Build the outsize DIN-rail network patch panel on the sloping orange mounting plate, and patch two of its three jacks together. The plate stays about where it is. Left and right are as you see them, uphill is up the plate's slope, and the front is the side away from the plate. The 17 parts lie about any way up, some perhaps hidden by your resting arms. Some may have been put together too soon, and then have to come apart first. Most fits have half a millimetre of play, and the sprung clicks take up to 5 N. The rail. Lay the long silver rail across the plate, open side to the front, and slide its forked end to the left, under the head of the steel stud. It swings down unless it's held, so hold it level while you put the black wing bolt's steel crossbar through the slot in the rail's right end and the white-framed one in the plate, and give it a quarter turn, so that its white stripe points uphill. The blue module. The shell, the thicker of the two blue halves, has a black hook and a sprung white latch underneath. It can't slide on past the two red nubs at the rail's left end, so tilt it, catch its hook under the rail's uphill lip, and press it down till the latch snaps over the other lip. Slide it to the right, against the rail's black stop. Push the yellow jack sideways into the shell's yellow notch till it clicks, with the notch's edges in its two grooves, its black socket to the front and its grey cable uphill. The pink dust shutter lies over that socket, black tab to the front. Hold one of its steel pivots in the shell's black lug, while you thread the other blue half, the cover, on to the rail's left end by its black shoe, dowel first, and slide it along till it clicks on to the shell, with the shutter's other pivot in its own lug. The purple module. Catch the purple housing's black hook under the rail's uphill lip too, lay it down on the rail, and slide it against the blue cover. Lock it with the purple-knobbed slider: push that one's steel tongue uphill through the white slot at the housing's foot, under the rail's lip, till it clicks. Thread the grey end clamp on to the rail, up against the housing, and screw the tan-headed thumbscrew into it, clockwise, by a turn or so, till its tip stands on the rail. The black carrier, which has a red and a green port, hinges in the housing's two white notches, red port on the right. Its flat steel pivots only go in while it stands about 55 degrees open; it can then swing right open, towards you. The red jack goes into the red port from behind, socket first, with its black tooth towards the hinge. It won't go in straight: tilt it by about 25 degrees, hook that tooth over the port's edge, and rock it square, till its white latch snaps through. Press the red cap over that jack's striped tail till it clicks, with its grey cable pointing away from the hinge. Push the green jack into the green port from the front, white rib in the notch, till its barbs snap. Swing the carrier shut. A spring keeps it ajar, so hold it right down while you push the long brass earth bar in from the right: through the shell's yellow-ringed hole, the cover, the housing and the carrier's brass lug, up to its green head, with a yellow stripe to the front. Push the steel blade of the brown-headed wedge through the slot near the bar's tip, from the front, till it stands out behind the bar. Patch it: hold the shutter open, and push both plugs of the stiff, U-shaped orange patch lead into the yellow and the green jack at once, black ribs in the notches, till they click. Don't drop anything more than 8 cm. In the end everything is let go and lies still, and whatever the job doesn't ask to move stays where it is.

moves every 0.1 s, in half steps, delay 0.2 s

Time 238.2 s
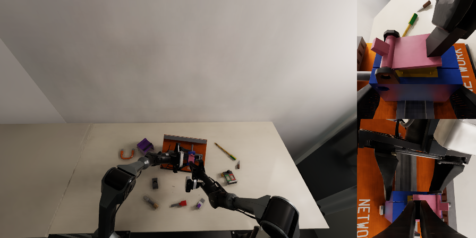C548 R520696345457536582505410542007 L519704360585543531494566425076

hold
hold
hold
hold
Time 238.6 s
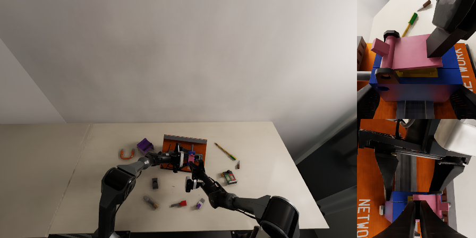C548 R520696345457536582505410542007 L519704360585543531494566425076

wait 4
R500498500500500500516 L503500500500498503519
R500498500500500500516 L503500500500498503519
R500500500500500500512 L501500502500498503516
R497498497 L480504523500490503500
R496496498 L468506530500486506500
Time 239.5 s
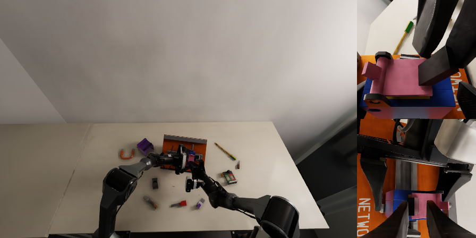C548 R521696345457537582505410543021 L524703356587542527491566425093

R497496500 L471506528501488504500
R497496500 L477506522500490503500
R497496500 L488506510500494503500
R497496500 L495506504
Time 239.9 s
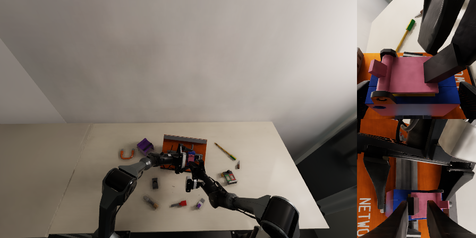C548 R521696345457537582505410543022 L522703358585543530493566425093

R499498498 L498504501
hold
hold
hold
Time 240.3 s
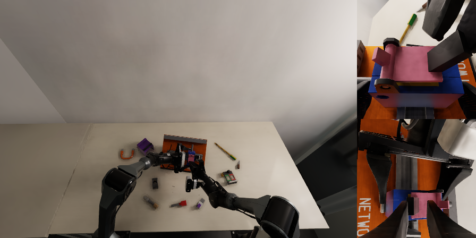C548 R521696345457537582505410543022 L521704360584544531493566425093

R502494490 L489498496
R506490479 L478492495
R520486465497504503500 L461476497503498500500
R534484457492508507500 L451462498504498499500
R556508470473522518506 L458430525517490498500
R572534486455536531506 L469404553526484496500
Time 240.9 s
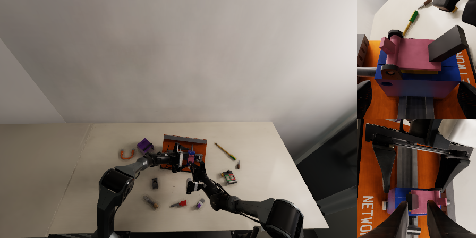C548 R522694342458537583506410543022 L516702360583544534495566425093

R577552495441548545508 L479378574533476495500
R581560496435556553506 L480358591537470494500
R572558491436558560509 L476344592539466493500
R565554486436560563506 L472340584538466492500
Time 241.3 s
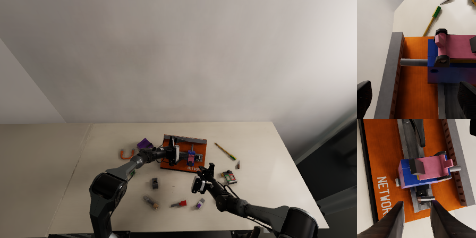C548 R533698339467548581530424558031 L511687367580538546502576435093

R556548479437558565510 L466338571536466490500
R546542474437558568508 L461336562535466488500
R526538454431554570511 L456360556522462486500
R509538437423548574508 L452384554510458484500
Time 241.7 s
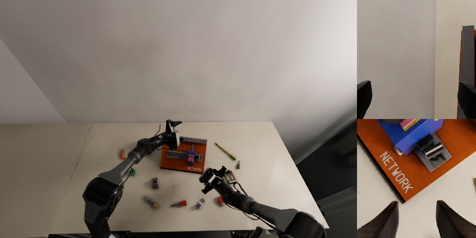C548 R544706338475565571570462560043 L507662381571522567517587453093

R515522450435554572511 L456452556483454475500
R531508471445564565508 L460508558463454463500
R527494479451566563510 L443560562449438456500
R518490474450564564507 L420598569442422457500
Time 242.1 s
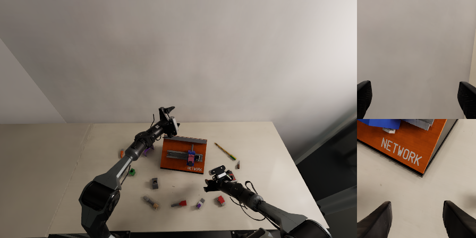C548 R547711331467577555590508543056 L499647389557514581532587463093

R498480473452560570508 L410610558444414456500
R486474475453558574500 L410606546448414452500
R483460483454558579500 L423594527461416449500
R482452489456558580500 L430588513467418449500
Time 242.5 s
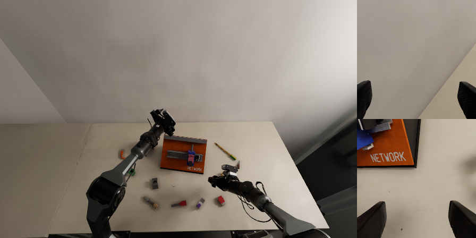C548 R552709328460577549587549494069 L485661399522533592570560462093

R480438496458556583500 L434588496470414447500
R480428501462554585500 L433588486473414450500
R485416507466550587500 L436588471478410453500
R489408512471546589500 L435588458481406456500
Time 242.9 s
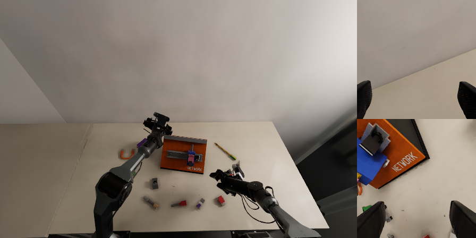C548 R550702328445568548551573455070 L473676400490549587594533493093

R492420509479534574500 L440590446487404461500
R494434505484524558500 L445592436490402464500
R494458500490512535500 L455600433492408470500
R495478497496504520500 L464606433496414474500
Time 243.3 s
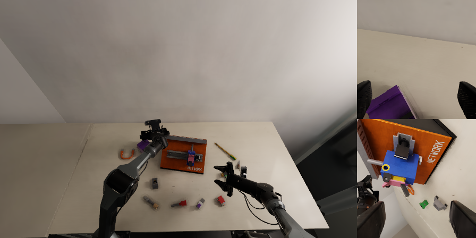C548 R550689331434550556504576436070 L462691392462563567591511540093

R493488495498498510500 L473584457500438484500
R493490495501498507500 L480562477501462492500
R500500500500500500500 L500500500500500500500
L500500500500500500500
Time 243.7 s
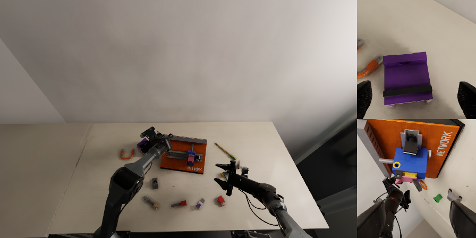C548 R550686331432546558493574433070 L457702383449571549571502571093

L497502503497508505500
L497502505498504504500
L498502504
L498502504
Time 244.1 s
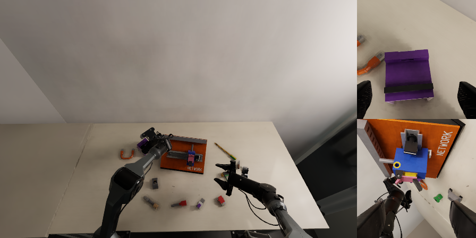C548 R550686331432545558493574433070 L457702382449571548569501572093

L498500507
L490498503
L475490498500500500500
L468488493
L475488495
L490490501
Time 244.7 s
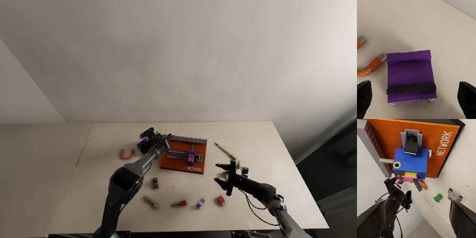C548 R550686331432545558493574433070 L455702381449572547569502572093

L500492503
L503494503
L503494503
L503494503
L501494502
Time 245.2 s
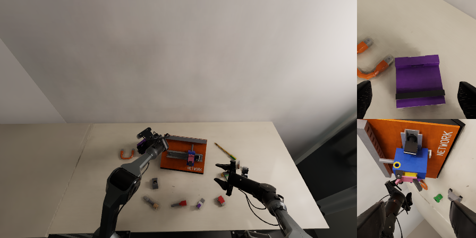C548 R550686331432545558493574433070 L453702381448572546569502573093

L500496503
hold
hold
L495508507500498500500
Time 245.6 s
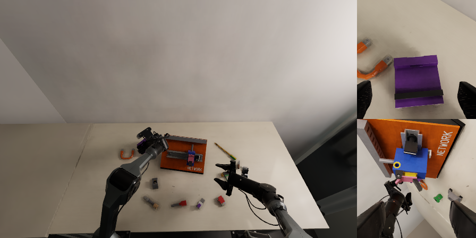C548 R550686331432545558493574433070 L453701381449572547569502572093

L489516512500494500500
L485524516501492502500
L483530520501492502500
L484534521501490502500
L483532523500490500500
L484532521502490499500
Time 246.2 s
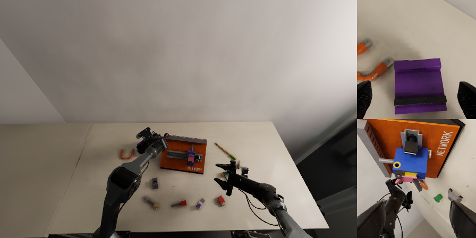C548 R550686331432545558493574433070 L451704383447572546567502574093

L483532520502490499500
L486536517503492500500
L489538518
L492538515
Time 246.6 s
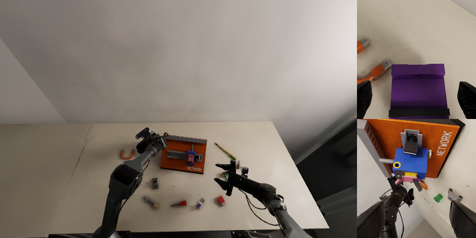C548 R550686331432545558493574433070 L449708385446572544564501577093

L493536514
L494528511
L495526510
L495526507
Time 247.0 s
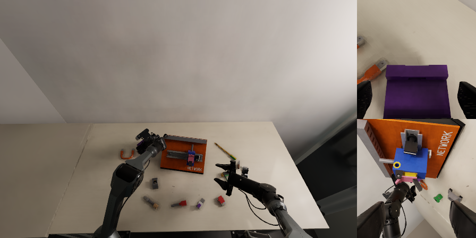C548 R550686331432545558493574433070 L447713387445571544563501578093

L495526507
L497526505
L495528504
L495528504
